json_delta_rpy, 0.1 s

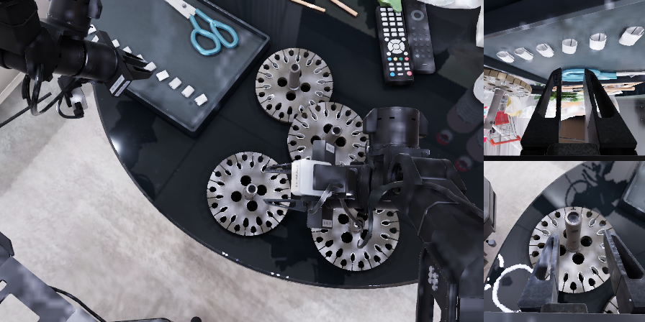R 341 61 123, -36 81 -47, 83 51 23, 38. L 406 369 54, 58 -26 -77, 41 91 0, 18. Camera 142 -25 777, 29 21 -93, 58 -82 0

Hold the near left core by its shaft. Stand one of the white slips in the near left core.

{"right": {"position": {"x": -2.1, "y": 3.6, "z": -4.5}, "rotation": {"roll": -0.1, "pitch": -0.1, "yaw": -0.1}, "grip": 0.36}, "left": {"position": {"x": 2.5, "y": -1.1, "z": -7.4}}}
